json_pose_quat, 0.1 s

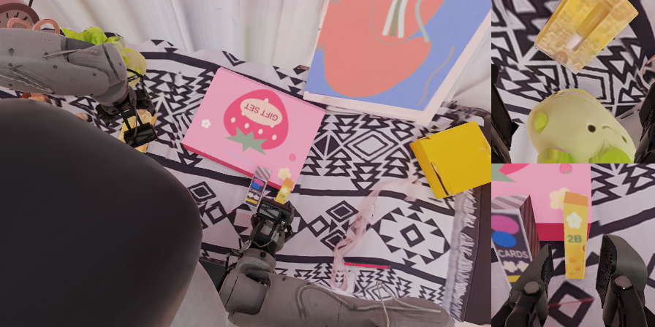R 303 -127 112, 87 12 -48, 14 -99 0, 37. L 304 310 128, -2 2 -100, -83 56 2, 105. Camera 182 -94 1009, 18 10 -98, 52 -86 1
{"right": {"position": [0.303, -0.127, 0.112], "rotation": [0.037, -0.858, -0.059, -0.510], "gripper": 0.037}, "left": {"position": [0.304, 0.310, 0.128], "rotation": [0.003, 0.468, -0.884, -0.011], "gripper": 0.105}}

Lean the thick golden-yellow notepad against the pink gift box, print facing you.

{"right": {"position": [0.303, -0.127, 0.113], "gripper": 0.038}, "left": {"position": [0.301, 0.314, 0.106], "rotation": [-0.025, 0.397, -0.917, -0.028], "gripper": 0.103}}
